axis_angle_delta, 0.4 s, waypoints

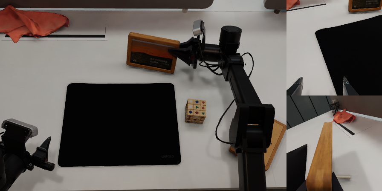R 622 -157 90, 21 97 -9, 91 -23 -35, 21. L 297 221 134, 83 -30 -48, -34 -94 0, 51. Camera 3 -23 857, 50 -4 -87, -2 -100 3

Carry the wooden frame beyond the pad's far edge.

right position: -0.7 0.1 -0.4; rotation: 0.30 0.67 0.69 2.7; gripper: 0.0
left position: 0.0 0.0 0.0; rotation: 0.87 -0.17 0.46 0.1; gripper: 5.0
